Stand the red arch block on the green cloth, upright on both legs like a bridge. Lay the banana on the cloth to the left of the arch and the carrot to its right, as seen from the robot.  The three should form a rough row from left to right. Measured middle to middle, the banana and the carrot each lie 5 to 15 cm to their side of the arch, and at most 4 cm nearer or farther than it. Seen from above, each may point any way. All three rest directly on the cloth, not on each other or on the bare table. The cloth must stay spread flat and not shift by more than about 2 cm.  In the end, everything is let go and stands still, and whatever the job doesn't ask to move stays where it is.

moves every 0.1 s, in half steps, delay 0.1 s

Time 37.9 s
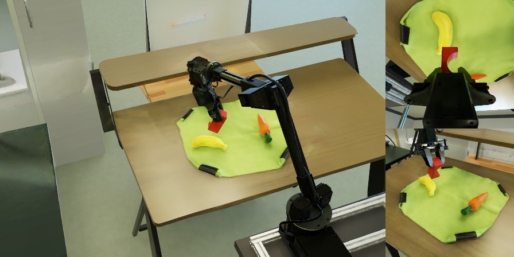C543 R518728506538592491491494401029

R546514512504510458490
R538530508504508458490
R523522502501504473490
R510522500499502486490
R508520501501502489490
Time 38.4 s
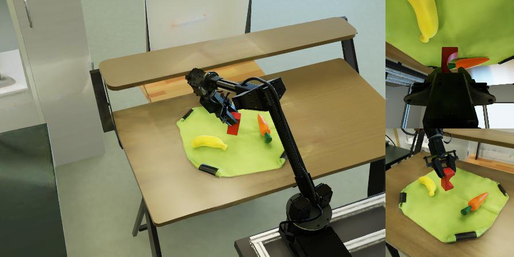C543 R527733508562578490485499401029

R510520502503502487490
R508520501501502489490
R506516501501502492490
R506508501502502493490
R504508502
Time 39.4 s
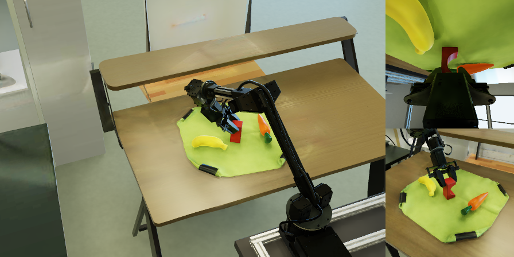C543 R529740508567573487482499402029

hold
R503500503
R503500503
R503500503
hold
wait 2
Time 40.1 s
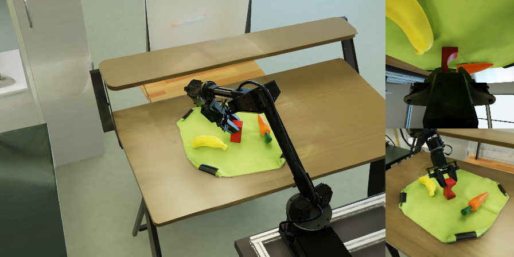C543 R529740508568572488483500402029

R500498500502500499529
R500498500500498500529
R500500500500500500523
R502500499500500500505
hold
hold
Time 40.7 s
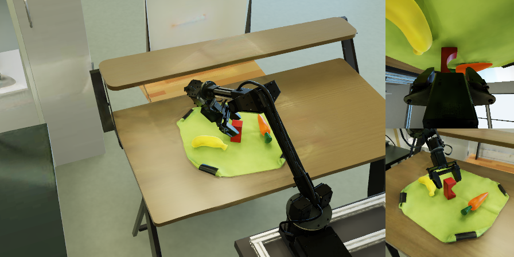C543 R529740509568572489483501401056

hold
R493490501
R488482502
R478468502500494503500
R470454501498490504500
R474460500498478510500
R480470498499468514500
R492482496501464514500
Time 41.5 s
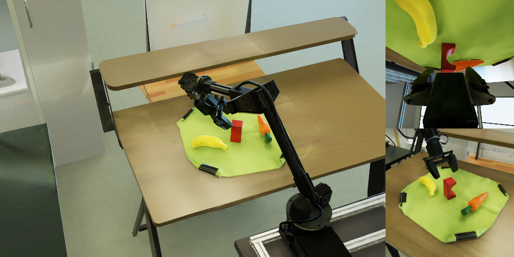C543 R524734510565576496494500400056

R499492493502464512500
R504492489500464510500
R504494489502464509500
R504494489502464506500
R505494488504462505500
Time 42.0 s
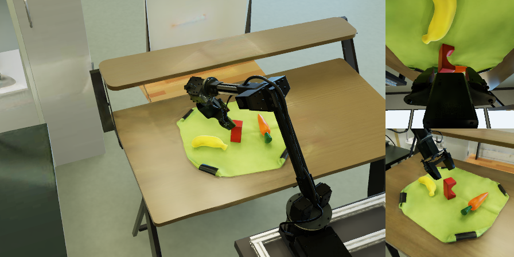C543 R524734508554582517526502404056

R507494486505462503500
R506494485505462503500
R506496485506464501500
R506494485507464499500
R506496485507462496500
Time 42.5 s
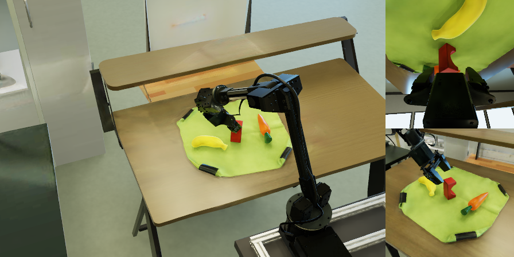C543 R526734506543582538557508418056

R507496486509462495500
R507498486509464495500
R506498485511466494500
R506498485512466493500
R504498486514466491500
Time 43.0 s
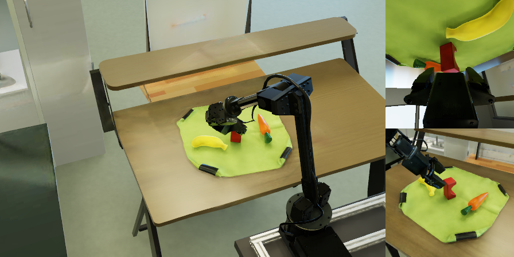C543 R527734503531576557582510443056

R505498488514468489500
R505498491514470489500
R502498490515470487500
R504498492515470487500
R502500493513474487500
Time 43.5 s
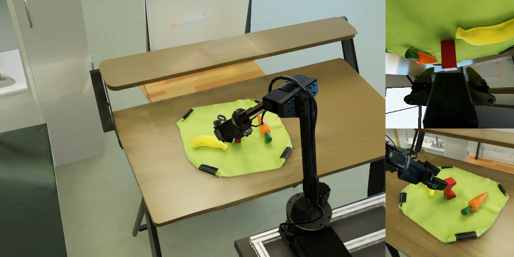C543 R528734502518564575596506471056

R502500496513480487500
R502498496508490494500
R505500496
R504498499
R504500499
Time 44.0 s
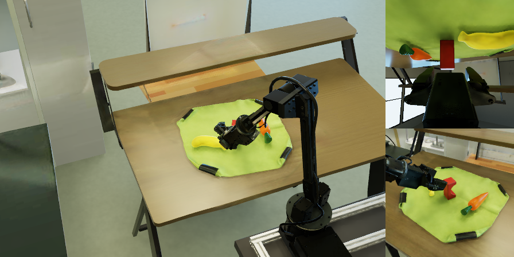C543 R527734501511559580599503485056

R504500499
R504498499
hold
hold
hold
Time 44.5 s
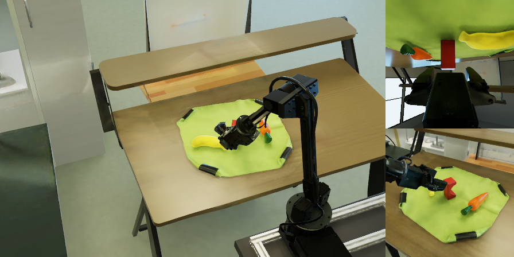C543 R528734501512559580599502484056

hold
R501506507
R501512514
R505518522
R508526522
R511524522
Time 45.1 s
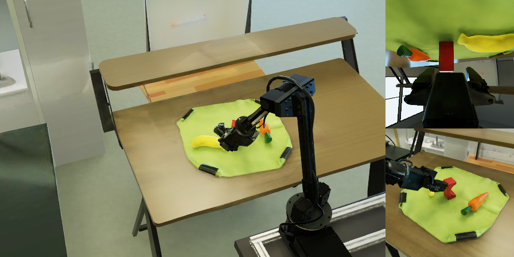C543 R527736502510558581599502486056

R511518520
R507514518500504503500
R506512513
R505512512
R504512515
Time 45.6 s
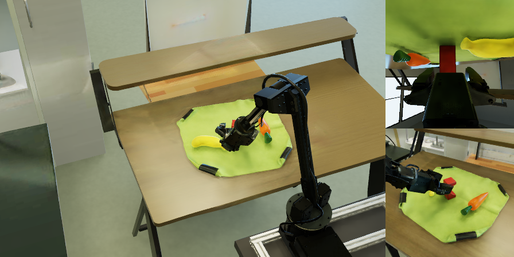C543 R528739506511557581599502485056

R504514515
R506512513
R504506507
R504504505
R502502506
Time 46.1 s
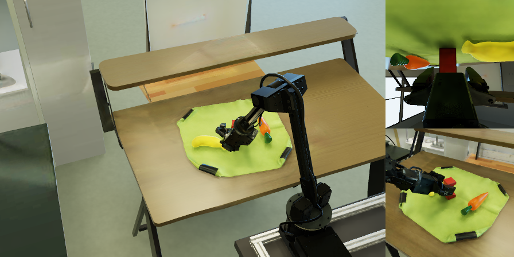C543 R529741507511557581599502485056

R501502504
R503502503
R503502503
hold
hold
hold
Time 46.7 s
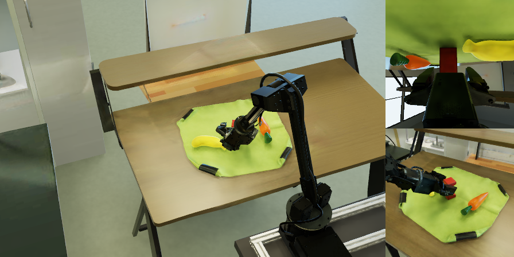C543 R529741508512557581599503484056

hold
R500500500500500500460
R500502500500500500460
R500500500500500500460
R500500500500500500472
R500500500500500500472
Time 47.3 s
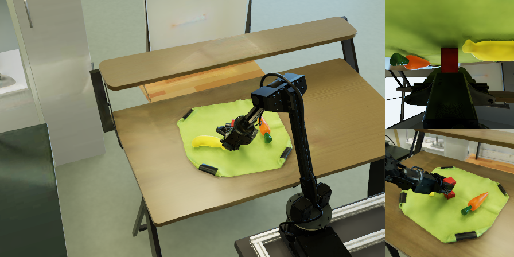C543 R529741508511557581599503484029

R500500500500500500472
R500492500
R500482500
R500474500491500502490
R500468500484502503490
R501472504477502506490
R501484504469502510490
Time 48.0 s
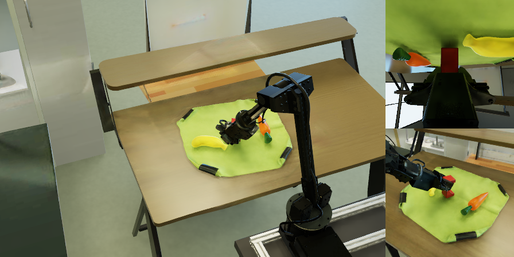C543 R529739507511566574599499486029

R504492507466504510490
R505494509468504508490
R505498509468504508490
R505500509466504510490
R506502511465504508490
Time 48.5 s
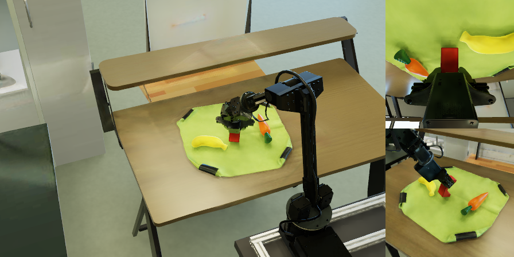C543 R528738508505587549599501486029

R510506510464504504490
R511512507461504503490
R509512505461504506490
R507512505461504506490
R507510505460502505490
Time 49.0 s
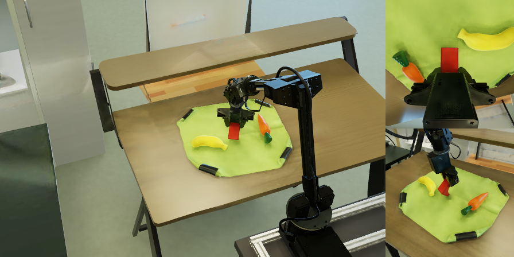C543 R528739510501598518599502485029

R505510506461502506490
R504512505461502506490
R505512503461502506490
R504512502461502506490
R504510502461500506490
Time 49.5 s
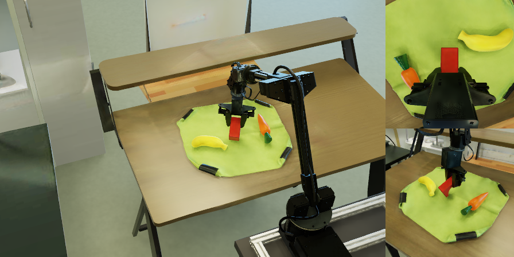C543 R529740511497599485599501484029

R501508502459500507490
R500508500459500507490
R502508499459500507490
R502516499469500507490
R500524497480500504490
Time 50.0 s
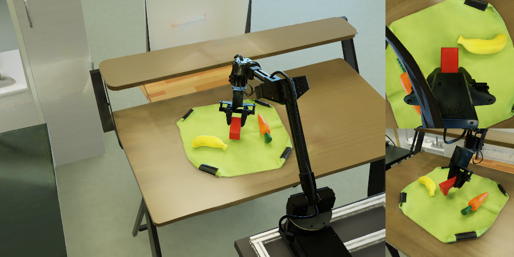C543 R529741512492588454599500484029

R499520496483500504490
R496512495485500504490
R499512496491500502490
R499514496
R496512495
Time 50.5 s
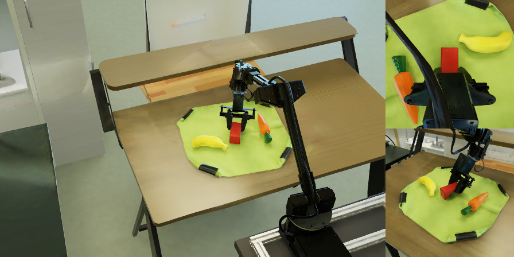C543 R530746512491583445599499483029

R496504498
R497502497
R497502497
R496500495
R496500495
R497500497
R497500497
hold
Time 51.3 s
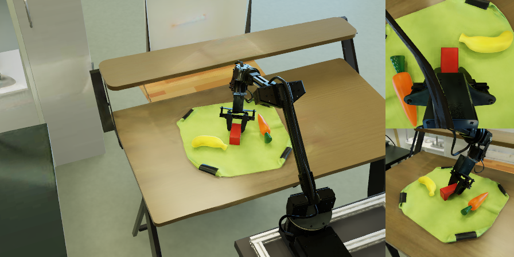C543 R530746512491583445599500483029

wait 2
R499500498498500501528
R499500498498500501528
R500502500500500500523
R501498502503498500505
hold
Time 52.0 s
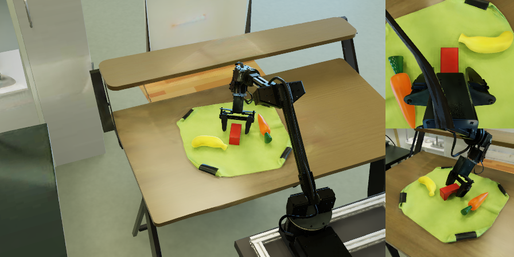C543 R529747511490582444599500483055

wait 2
R500488503
R500478503
R501456502502500499500
R503432503507500499500
R507414496519500498500
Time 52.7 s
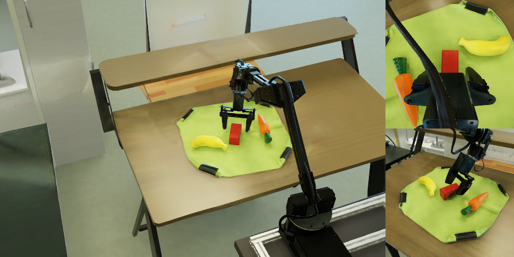C543 R529743511490582444599501484056

R513406484525502495500
R510426484525502495500
R505450488522500495500
R505476493512500495500
R503492497
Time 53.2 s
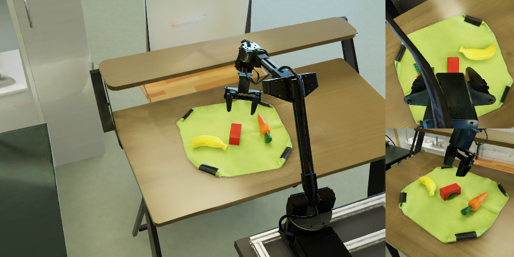C543 R532726509490590457599503483056

hold
hold
hold
hold
hold
hold
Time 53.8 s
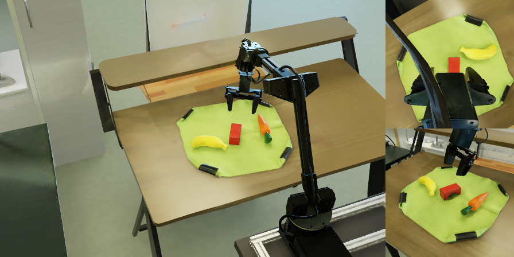C543 R532726509491590458599502483056

hold
hold
hold
hold
hold
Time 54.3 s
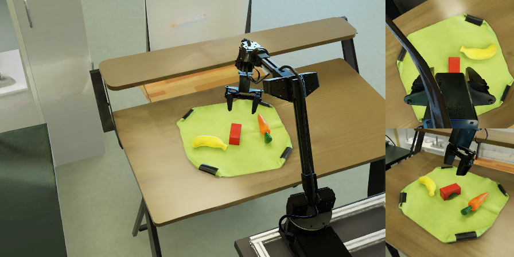C543 R532726509492590458599501483056

hold
hold
hold
hold
hold
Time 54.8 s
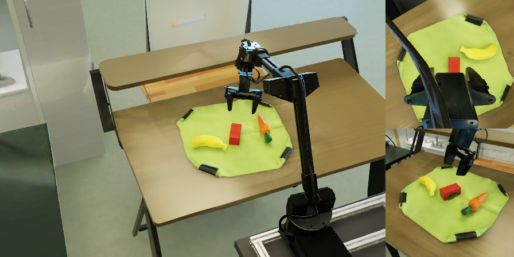C543 R532726509492590458599501483056

done
